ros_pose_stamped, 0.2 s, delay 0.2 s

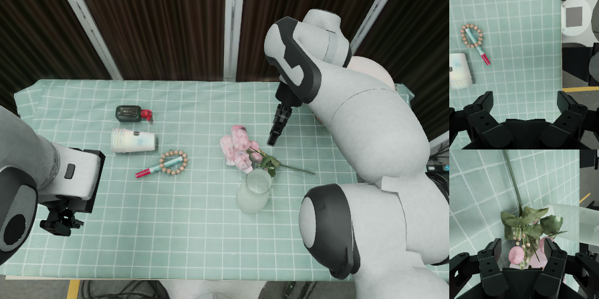R 579 -139 92, -63 22 -74, -72 19 67, 58. L 327 248 295, -3 -1 -100, -100 1 3, 85. Camera 227 -22 896, 35 2 -94, 8 -100 1
right_pose: {position: {x: 0.5787, y: -0.1389, z: 0.0916}, orientation: {x: 0.562, y: -0.745, z: -0.299, w: 0.198}}
right_gripper: {position: 0.0582}
left_pose: {position: {x: 0.3274, y: 0.2483, z: 0.2946}, orientation: {x: 0.704, y: -0.710, z: -0.006, w: 0.012}}
left_gripper: {position: 0.0850}

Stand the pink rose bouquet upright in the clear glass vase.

right_pose: {position: {x: 0.5454, y: -0.1271, z: 0.0627}, orientation: {x: 0.568, y: -0.741, z: -0.306, w: 0.189}}
right_gripper: {position: 0.0580}
